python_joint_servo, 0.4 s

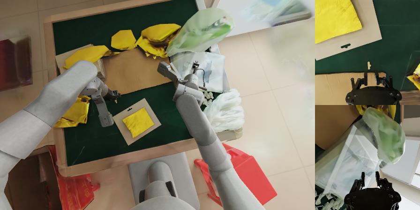R joints 15 10 -12 -102 -101 45 77, 526 -300 107, 62 -42 -66, 55 -37 75, 27. L joints -92 15 118 -62 7 -42 -58, 496 111 45, 0 0 -100, -4 100 0, 19. Camera 284 -70 703, 19 -4 -98, -24 -97 -1
right.servo_j([0.255, 0.182, -0.206, -1.785, -1.771, 0.789, 1.347])
right.gripper.move(0.027)
left.servo_j([-1.598, 0.256, 2.054, -1.078, 0.130, -0.737, -1.011])
left.gripper.move(0.019)

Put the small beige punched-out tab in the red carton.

right.servo_j([0.254, 0.179, -0.204, -1.785, -1.773, 0.787, 1.346])
left.servo_j([-1.573, 0.239, 2.058, -1.052, 0.148, -0.737, -0.993])
